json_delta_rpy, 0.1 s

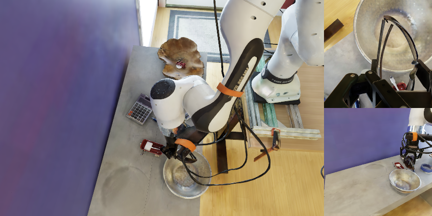R 417 371 153, -21 20 -96, 66 75 1, 60. Camera 470 595 937, 3 -46 -89, -100 -7 0

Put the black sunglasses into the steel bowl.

{"arm": {"position": {"x": -7.3, "y": 11.9, "z": -14.6}, "rotation": {"roll": 0.2, "pitch": 0.3, "yaw": -0.5}, "grip": 0.22}}
